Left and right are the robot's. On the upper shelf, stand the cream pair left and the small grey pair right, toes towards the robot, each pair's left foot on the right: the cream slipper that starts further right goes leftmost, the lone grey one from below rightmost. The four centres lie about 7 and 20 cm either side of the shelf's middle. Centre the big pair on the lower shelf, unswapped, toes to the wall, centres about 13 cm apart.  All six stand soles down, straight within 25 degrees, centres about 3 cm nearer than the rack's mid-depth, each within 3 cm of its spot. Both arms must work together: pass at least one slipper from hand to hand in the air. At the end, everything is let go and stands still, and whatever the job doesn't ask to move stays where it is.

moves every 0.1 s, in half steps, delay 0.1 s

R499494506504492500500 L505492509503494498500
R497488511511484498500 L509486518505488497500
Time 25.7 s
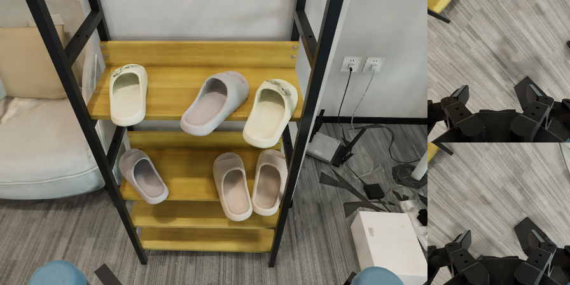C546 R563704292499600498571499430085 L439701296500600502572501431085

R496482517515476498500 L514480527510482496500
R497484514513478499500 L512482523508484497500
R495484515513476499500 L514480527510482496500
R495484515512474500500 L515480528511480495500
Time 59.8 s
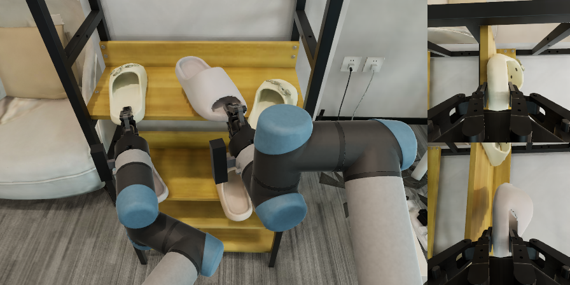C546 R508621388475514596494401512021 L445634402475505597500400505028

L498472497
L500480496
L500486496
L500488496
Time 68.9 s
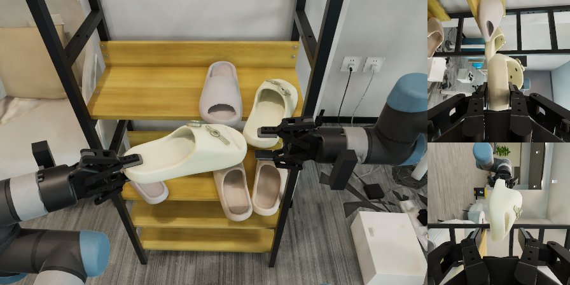C546 R522620362400500503500400500056 L464618346590511543510401503028

R504504495498492501500 L501494490
R502504496 L500494493
R502504499 L500494493
R500504500 L500494496
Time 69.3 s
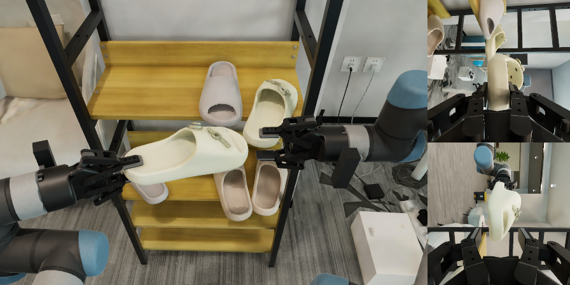C546 R522620361400500499500400501056 L464618346590511541511401504028

R501504502 L500494496
R501504502 L498494497
L498496497
hold
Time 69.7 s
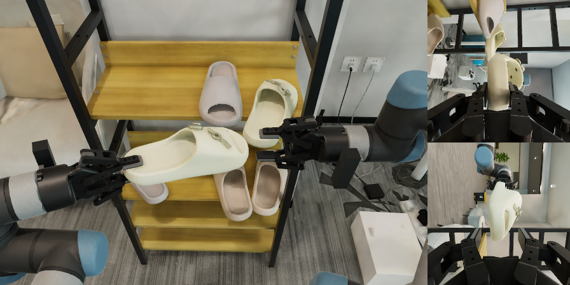C546 R522620361400500499500400501056 L464617345591511541511401504028

hold
hold
hold
hold
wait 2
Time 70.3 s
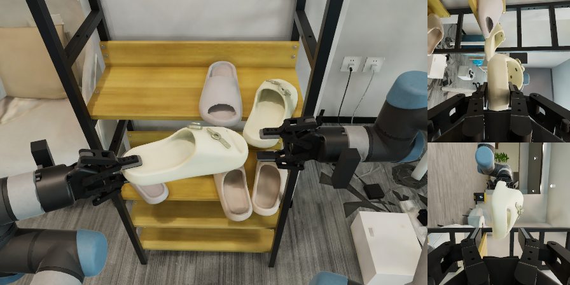C546 R523621361400500499500400501056 L464617345591511541511401504028

hold
R498496497
R490498495
R481500493 L500502500501502502490
R476502491
R473504491 L499502498
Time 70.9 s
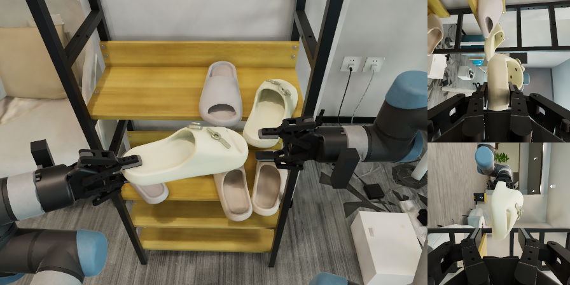C546 R522620361400500498500400501056 L464617345591511541511401504028

R473506491501500502500 L499500498499504503490
R474506492
R480504494
R481504495 L499498498
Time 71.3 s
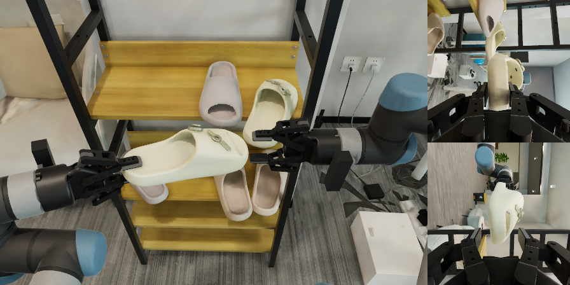C546 R519621360400499499501400501056 L464618345591512539512401504028

R482502494
R483502496 L499498498501502502490
R485502495 L499500498
R486502497 L499500498
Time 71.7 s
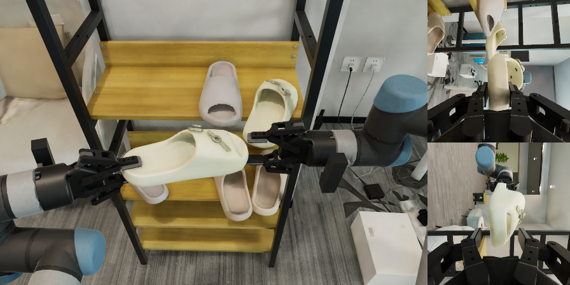C546 R516621359400499498501400501056 L464617344591513539512401504028

R486502497501500502500
R488502496 L501500497
R489502497 L501500497
R491502496 L501500497
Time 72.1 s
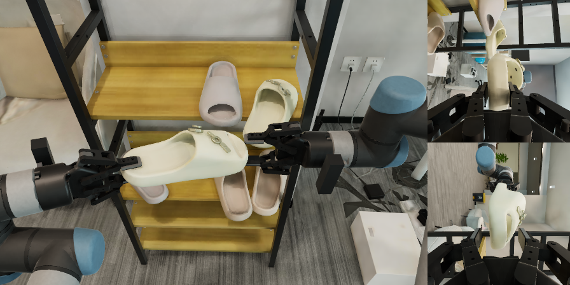C546 R515621359400499498501400500056 L464617344592513538513401503028

R492502498
R492502498 L499502498498500501490
R492502498
R492500498
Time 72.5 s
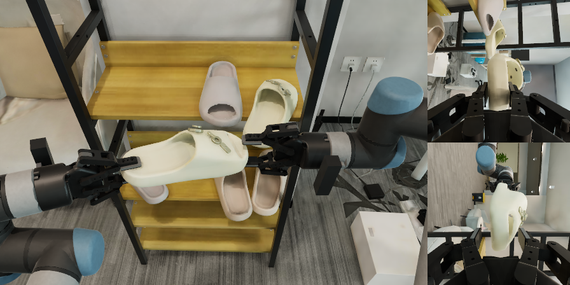C546 R514622358400498498502400500056 L464617344592513538513401503028

R492500498
R492500498 L498502501499502503490
R492502498
R492502498
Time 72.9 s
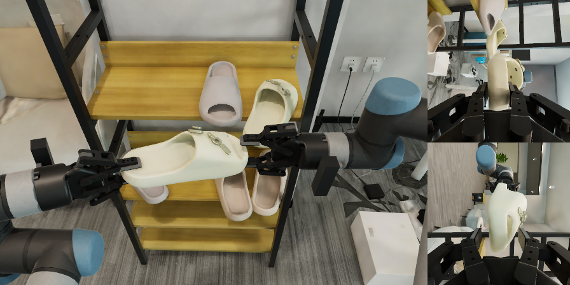C546 R513622358400498498502400500056 L464618344592514538514401504028

R492502498
R494502499501500502460 L500496500
R497500499501500502460 L501496497
R498500501501500502460 L502496499
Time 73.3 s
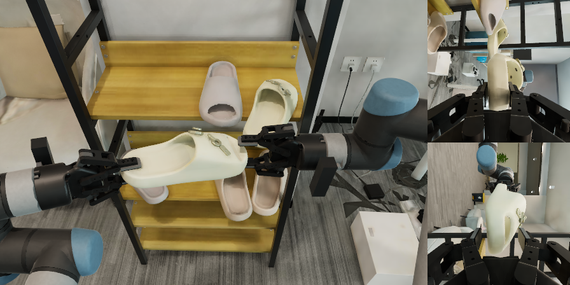C546 R512622358400498498502400500056 L463618344592515537515401504028

hold
R501502502500500500460
R501502502500500500467
R501502502500500500473
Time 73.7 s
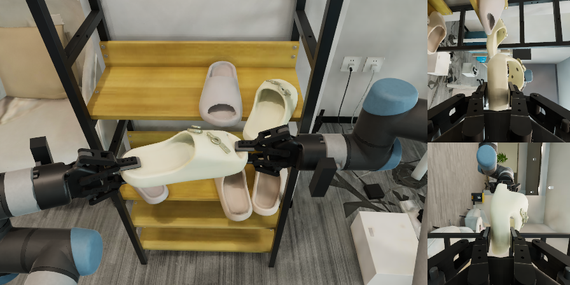C546 R511621357400498498502400500027 L463617344592515537515401503028

R501502502500500500473
R501502502500500500473
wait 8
L500502500500500500523
L500502500500500500523
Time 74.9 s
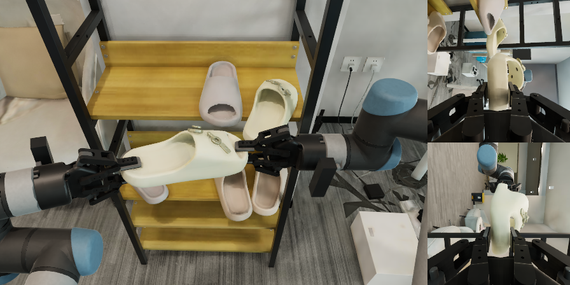C546 R512622358400498498502400499027 L464617344592515537514401503028

L500502500500500500523
L500502500500500500523
L498500501500500500520
L498500501500500500506
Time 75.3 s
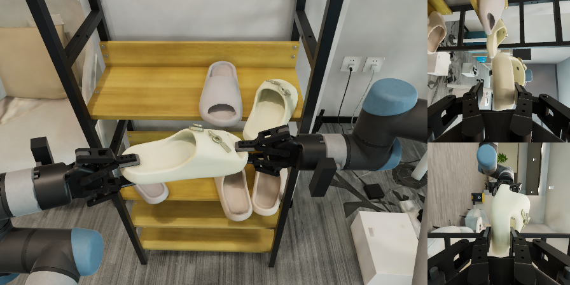C546 R512622358400498498502400499027 L464617344592515537514401503048

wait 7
L490496495
L478496490
L468494487
L461492482
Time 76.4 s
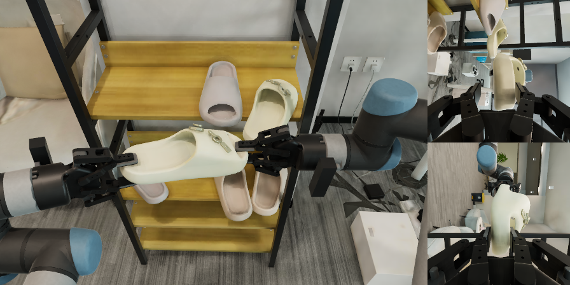C546 R512622358400498498502400500026 L462617344592515537514401503051

L460490480
L459490479
L459490479
L459490479
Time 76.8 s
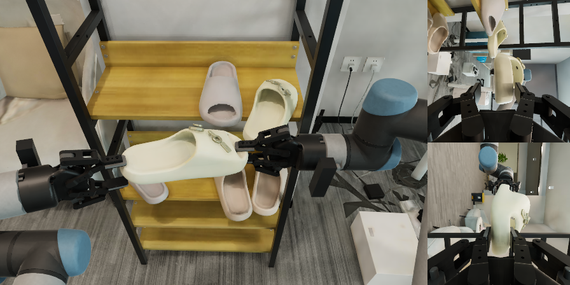C546 R512622358400498498502400500026 L457617342592515537514401504051

L456490478
L459490479
R491504505499502484490 L464492484500490500500
R484510508501504467490 L470492490501480502500
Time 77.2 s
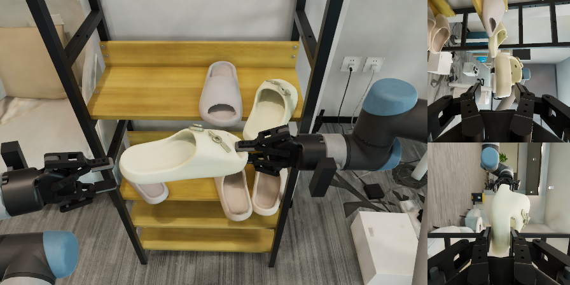C546 R512622358400498498502400500026 L452616340592515537514401504051

R477512512501506452490 L474494495499470503500
R471514513502508442490 L476496499499464503500
R467512516501510441490 L477496500499462503500
R464512518502512438490 L478498499499460503500
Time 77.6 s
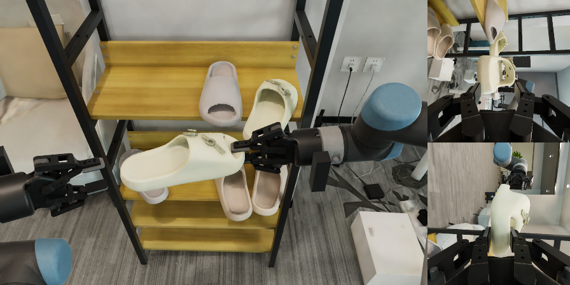C546 R510624359401514500486401499026 L449615339587516546515401505051

R460508522498526452490 L479498501498464501500
R457504526499538468490 L481498500498468501500
R463502523500538481490 L484498501500476500500
R461498524500546493490 L486498500500478500500
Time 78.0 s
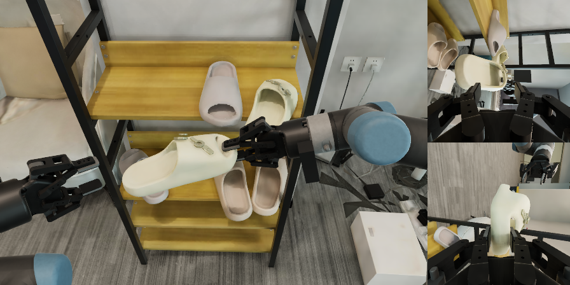C546 R506626362406533506467406501026 L446615340579517559515401508051

R460498522501552502490 L485498498500478500500
R466496517500544504490 L487500498500482500500
R464496518503548508490 L486500500500482500500
R460496520504552510490 L486500500500480500500
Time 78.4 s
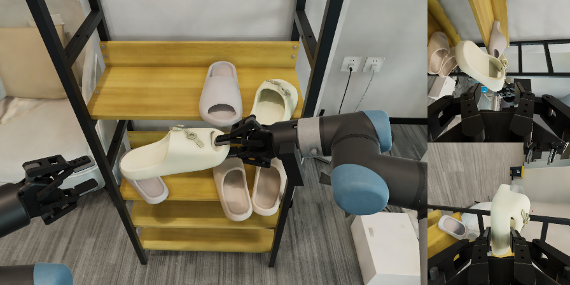C546 R503626366409536523465407508026 L444615340573517566514401509051

R465496515504544510490 L487500498500484500500
R461496517507546515490 L487500498500484500500
R460496520509546518490 L486500500500484500500
R464496518510540520490 L487500498500484500500
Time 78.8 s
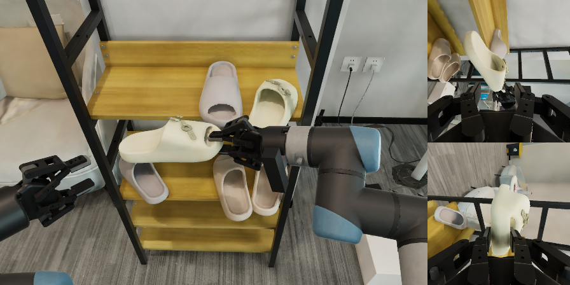C546 R499626369414533539470406512026 L442614340569517571513401510051

R462496521512542523490 L486500500500484500500
R461496524515542524490 L486498500502482499500
R465500524514538522490 L487498498502484499500
R466500525513538520490 L486498500502484499500
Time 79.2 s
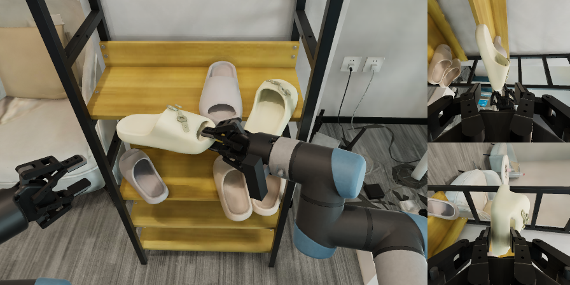C546 R495625372420524556479403512026 L441614340564517575513401511051

R466502525513538518490 L486500500500482500500
R467502527511538514490 L486500500500484500500
R466504528510540513490 L485500498500482500500
R465504531509540511490 L485500498500482500500
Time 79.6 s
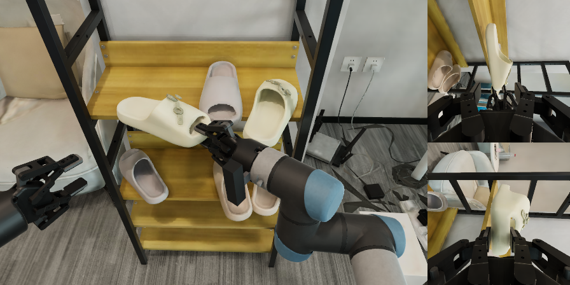C546 R492625375429515569488401509026 L439614340558516580512401512051

R463506532508542509490 L483500499500482500500
R464506534507542507490 L483500499502482499500
R464508534506542506490 L483500499502482499500
R464508534505542504490 L483498499502482499500
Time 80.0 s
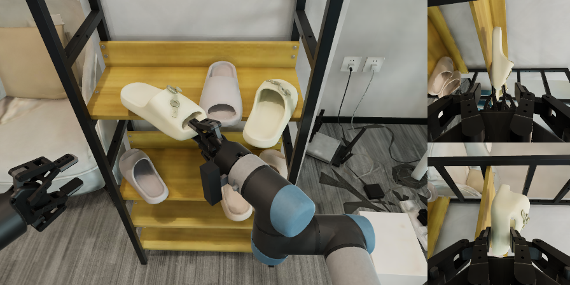C546 R488625379442510581493400507026 L437614340552516584511401512051

R471506525504534502490 L487500498500486500500
R471504525504534502490 L487500498500486500500
R471502525504534502490 L487500498500486500500
R468502529504538502490 L487500498500484500500
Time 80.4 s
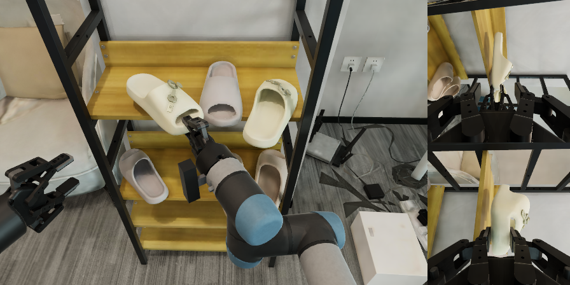C546 R484626383455508589496400506026 L435614341547516587510401513051

R474502523503530501490 L490500499500488500500
R473502524503532501490 L488500500500488500500
R471504525503534501490 L487500498500486500500
R468504529503536501490 L486500500500486500500
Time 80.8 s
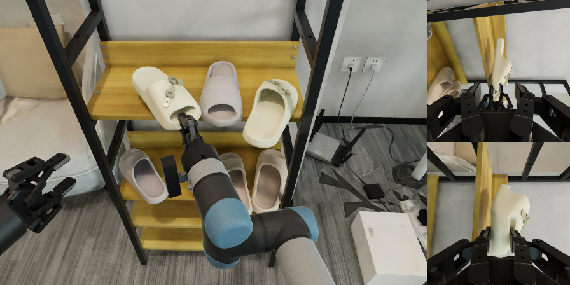C546 R481626386468506595497400506026 L433613341542516589509401513051

R474504523503530501490 L489502497499488498500
R473504524503532501490 L489502497501488497500
R471504525503534501490 L487502498502486499500
R467504527503536501490 L487502498502486499500
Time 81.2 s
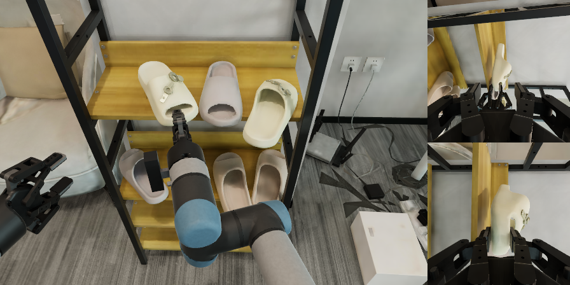C546 R478627389481505598498400505026 L432613341537516592508401514051

R473504521503530501490 L490500499500488500500
R471506522501532502490 L490500499500488500500
R470508523500534500490 L490500499500488500500
R469510526498536501490 L487500498500488500500
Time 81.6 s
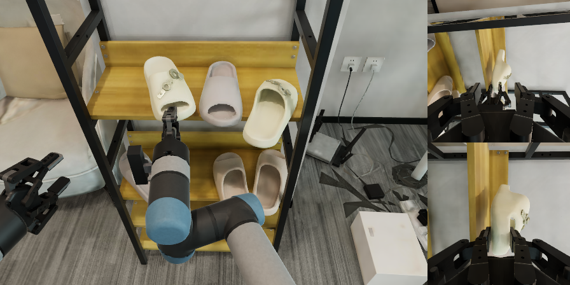C546 R475627392495504600498400504026 L430613341532515593507401514051

R473510521498530501490 L490502499500490500500
R471510522497532499490 L489502497500488500500
R470510523497534499490 L487502498500488500500
R467512527497536499490 L487502498500488500500
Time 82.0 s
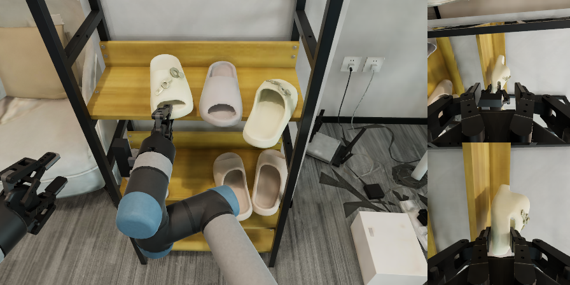C546 R472628395509505599499400505026 L429613341528515595507401514051

R471510522497530499490 L490502499500490500500
R479520520498522501490 L490502499500490500500
R487528517498512501490 L490502499500490500500
R492530514500506500490 L492502498500492500500
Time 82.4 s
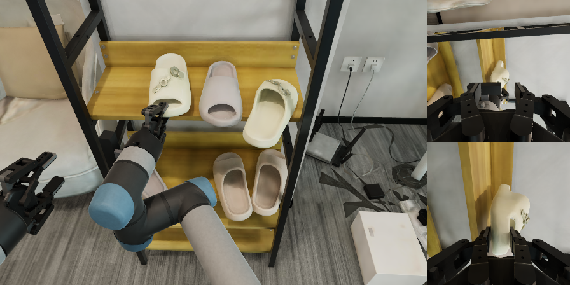C546 R469629398522506597500400506026 L427613341523515596506401514051

R496528512 L494502499500492500500
R497526511 L494502499499494498500
R497518507500500500524 L494502499
R499514506500500500524 L494502499499494498500
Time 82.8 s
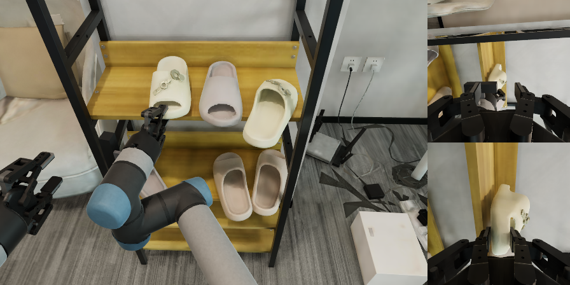C546 R469632400524506597500400506026 L427613341520515597506401514051

R499510503500500500524 L494500499
R499508503500500500524 L494500499
R496506490500500500524 L494500499500496500500
R494506478498500501509 L493500500500496500500
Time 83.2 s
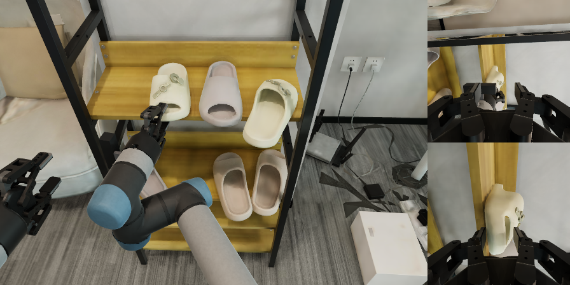C546 R469633400524506597500400506046 L426613341518515597505401515051

R492504468 L493500500501494502500
R490500457 L493500500
R489496460 L496500500
R489494455 L496500500500496500500
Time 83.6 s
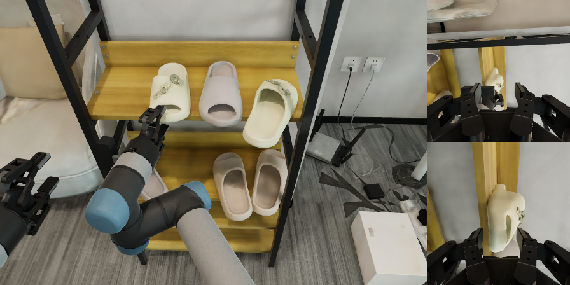C546 R468634398524507597500400507051 L425613341516515598505401515051

R488494454 L494500499
R488492451 L493500500500496500500
R487492449 L493500500500494500500
R489492455 L493500500
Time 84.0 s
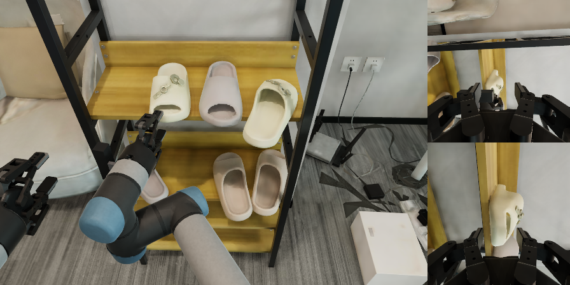C546 R467634393524507597500400507051 L424613341514515598505401515051

R503494463502502499500 L496500500
R517494471502506499500 L496500500
R532494476502508499500 L496500500500496500500
R540496478500510500500 L496500500
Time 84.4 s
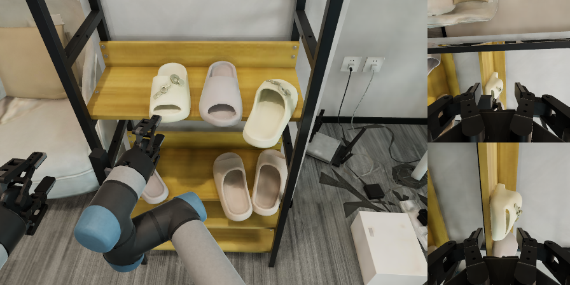C546 R467634389525507597500400507051 L423612341512515598504401515051

R544496480500510500500 L493500500
R547496481500510500500 L493500500500496500500
R549496481500510500500 L493500500
R542496484500508500500 L496500500
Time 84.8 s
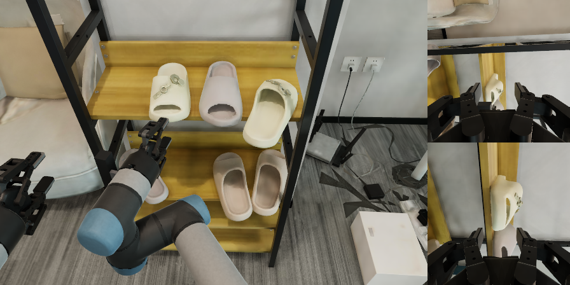C546 R472634387529507596500400507051 L422612341510515598504401515051

R543496485501508502506 L496500500
R543496485501508502506 L496500500500498500500
R547496485503510501506 L496500500
R549496484502510499506 L496500500
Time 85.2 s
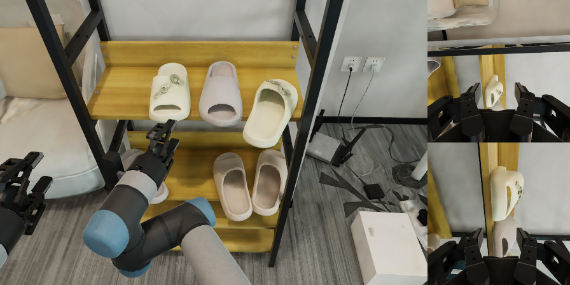C546 R477634385532507595500400507052 L422612341509515598504401515051

R551496483502512499500 L496500500500498500500
R551496483500512500500 L496498500
R552496482500512500500 L496498500500496500500
R543496485500508500500 L496498500
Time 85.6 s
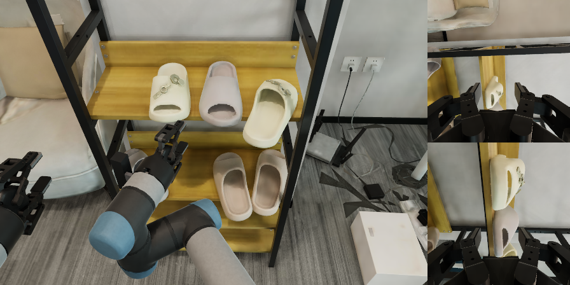C546 R482634384536506593500400507057 L421612341508515599504401515051

R543496485500508500500 L496498500
R543496485501508502500 L497498499
R547496485501510502500 L497498499
R549496484501510502500 L497498499
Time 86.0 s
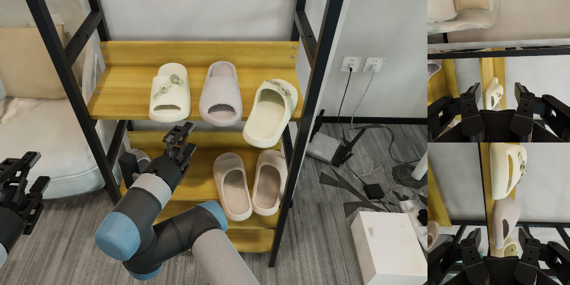C546 R487634382539506592501400507057 L421612341507515599504401515051

R551496483502510499500 L497498499
R552496482502510499500 L496498500502498499500
R552496482502510499500 L496498500
R543496485500510500500 L496498500
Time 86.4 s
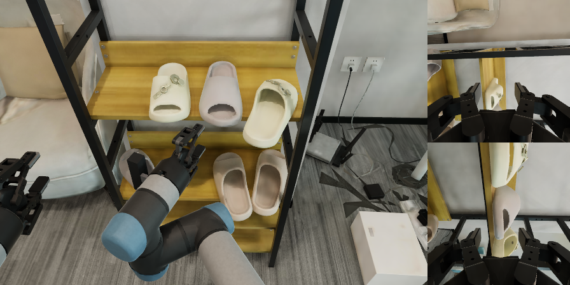C546 R493634381543506590501400506057 L420612341506515599504401515051

R543496485500510500500
R543496485500510500500
R546496483500510500500
R549496484500510500500 L497502502
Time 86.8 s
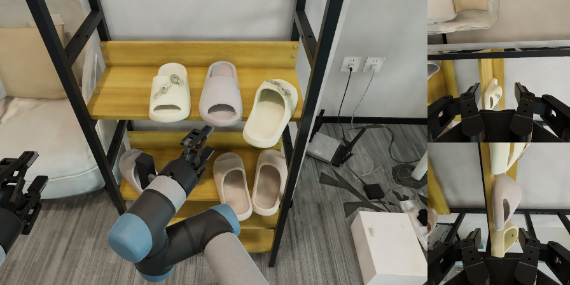C546 R498634379546506588501400506057 L420612341506514599503401514051

R551496483501510502500 L497502502
R551496483501510502500 L497502502
R548496482501510502500
R542498484502510499500 L498502501
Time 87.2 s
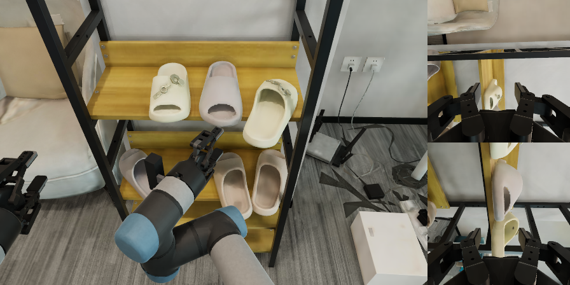C546 R503634378550506586501400506057 L419612341506514599503401514051

R538498486502508499500
R537498487502508499500 L500500500500498500500
R535496488500508500500
R532496487500506500500
